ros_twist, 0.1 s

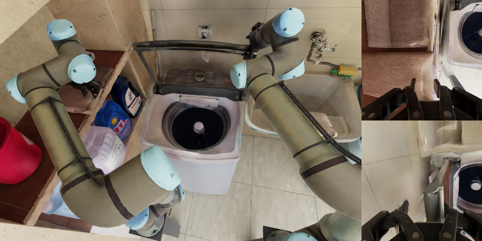R 717 -59 478, 62 30 -73, -79 16 -60, 71. L 386 572 463, 0 25 -97, -1 -97 -25, 41. Camera -52 -3 1047, 51 22 -83, 21 -97 -13

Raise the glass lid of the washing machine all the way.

right_twist: {linear: {x: 0.065, y: -0.001, z: 0.002}, angular: {x: 0.10, y: 0.07, z: -0.04}}
right_gripper: {position: 0.070}
left_twist: {linear: {x: 0.000, y: 0.000, z: 0.000}, angular: {x: 0.00, y: 0.00, z: 0.00}}
left_gripper: {position: 0.042}
